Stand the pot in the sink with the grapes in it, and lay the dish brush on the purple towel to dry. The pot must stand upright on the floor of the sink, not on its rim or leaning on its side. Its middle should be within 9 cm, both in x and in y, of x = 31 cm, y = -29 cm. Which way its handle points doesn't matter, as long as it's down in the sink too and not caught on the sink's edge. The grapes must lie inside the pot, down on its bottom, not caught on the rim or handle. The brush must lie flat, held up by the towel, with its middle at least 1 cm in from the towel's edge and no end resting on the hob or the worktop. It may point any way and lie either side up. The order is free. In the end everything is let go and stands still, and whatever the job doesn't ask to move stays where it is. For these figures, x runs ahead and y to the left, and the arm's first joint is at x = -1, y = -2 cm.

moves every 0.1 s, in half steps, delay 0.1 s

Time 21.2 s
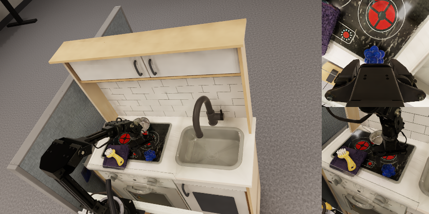C545 R422704391502600503405503468055

R499520496
R498516498
R500516500
R500516498
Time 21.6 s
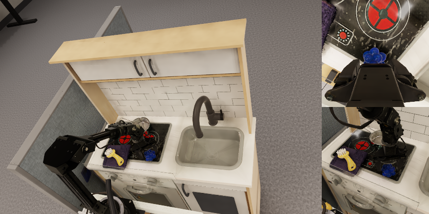C545 R422708391502600503405503468055

R498516498
R498516498
R498516498
R498510500
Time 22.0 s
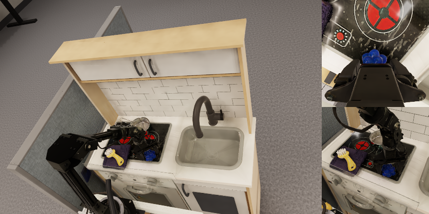C545 R422711391502600502406503467055

R500504500
hold
R500502500
R500502500500498500460
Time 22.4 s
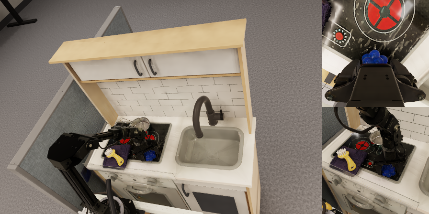C545 R422712391502600502405503467055

R500500500500498500460
R498500500500500500460
R500500500500500500460
R500500500500500500460
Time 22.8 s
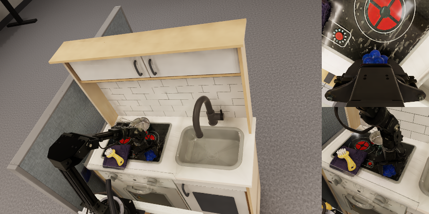C545 R422712391502600502406503467043

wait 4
R496474507
R495446513
R490438528502492500490
R490436545506486499490
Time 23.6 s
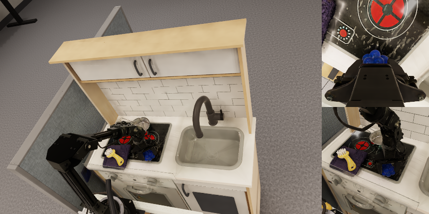C545 R422708391500600499406500467043

R481454559504480499490
R475466570502476498490
R476480556500478498490
R476494556500478500490
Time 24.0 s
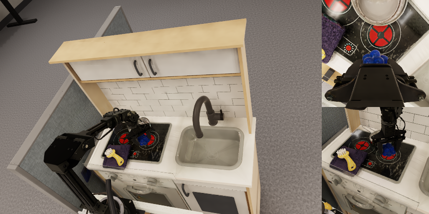C545 R419699402501600503410503458043

R474496564500476502490
R473496570500474500490
R469510567498474500490
R469518569498474500490
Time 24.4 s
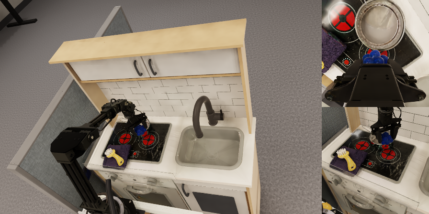C545 R415698414501600504417503444043

R474520554498478502490
R475526542498484502490
R478528534498488500490
R482528527498488500490
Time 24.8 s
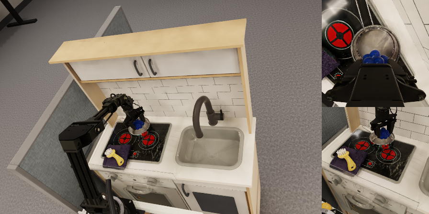C545 R412702425500600503424503435043

R488526516500492500490
R492524507
R495520503
R494518501
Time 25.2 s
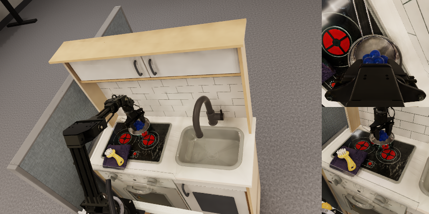C545 R410706427500600502426502432043

R494516501
R494514501
R494516501
R494514499
